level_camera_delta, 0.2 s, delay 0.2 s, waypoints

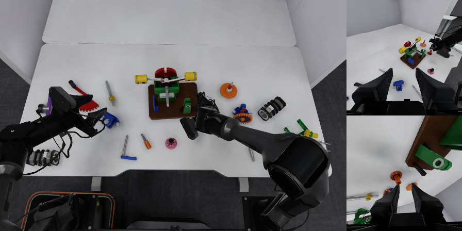R 148 767 334, 22 85 47, -47 -34 82, 30. L -220 613 289, 58 48 65, 75 0 -67, 57. Camera 849, 1 92 39, 100 -2 0

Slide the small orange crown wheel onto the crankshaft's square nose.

R500504488494464485499 L499500500500500500501
